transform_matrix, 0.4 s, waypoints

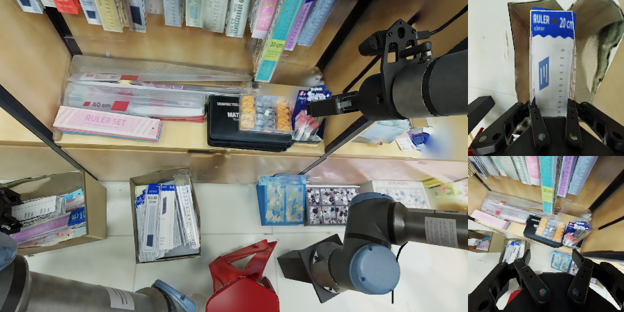R 375 -236 776, 48 1 -88, -3 -100 -2, 88. L 498 540 291, -2 -20 -98, 100 -9 0, 51. Camera 202 119 1159, 30 -30 -91, -37 -91 18
right matrix: 0.876 -0.027 0.482 0.375 -0.034 -0.999 0.006 -0.236 0.481 -0.022 -0.876 0.776; gripper: 0.088
left matrix: 0.091 0.996 -0.019 0.498 0.975 -0.093 -0.203 0.540 -0.203 0.000 -0.979 0.291; gripper: 0.051

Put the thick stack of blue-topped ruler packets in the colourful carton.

left matrix: 0.081 0.997 -0.017 0.496 0.976 -0.083 -0.202 0.544 -0.203 0.000 -0.979 0.146; gripper: 0.028
